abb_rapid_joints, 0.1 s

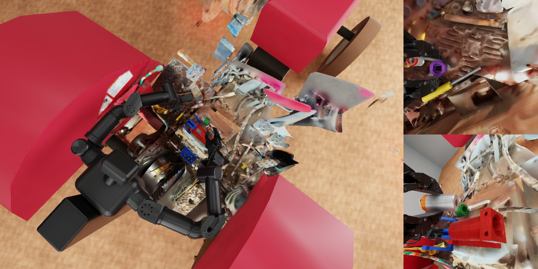R joints -84 -73 80 -118 134 -33 -26, 534 -187 274, 50 56 -66, -86 33 -38, 39. L joints 93 174 68 -36 103 69 1, 531 134 16, 0 1 -100, -50 -87 -1, 35. Camera 324 -289 1586, 12 10 -99, 66 -76 0
T_ROB_R: MoveAbsJ [-83.7,-72.8,80.2,-118.1,134.3,-33.1,-26.2], vmax, fine, tool0;
T_ROB_R: g_MoveTo 39.2;
T_ROB_L: MoveAbsJ [93.5,174.1,68.2,-35.9,103.2,68.7,0.8], vmax, fine, tool0;
T_ROB_L: g_MoveTo 34.8;

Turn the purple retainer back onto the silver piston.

T_ROB_R: g_MoveTo 27.4;
T_ROB_L: MoveAbsJ [93.3,173.8,68.4,-36.4,103.4,68.8,1.1], vmax, fine, tool0;
T_ROB_L: g_MoveTo 22.5;
